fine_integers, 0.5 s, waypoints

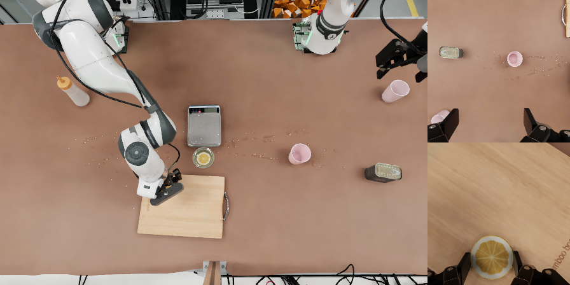R 700 -177 25, 15 9 -98, 52 -86 0, 58. L 521 443 537, 3 0 -100, -14 -99 0, 84. Camera 853 25 1063, -32 -2 -95, 0 100 -2
69993,-17656,2487,-29692,-8259,-2605,5768,52090,44311,53735,31311,-2125,439,8427

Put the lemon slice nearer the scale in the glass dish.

68225,-16165,6221,-29762,-8289,-2573,1683,52090,44312,53740,31312,-2124,440,8422
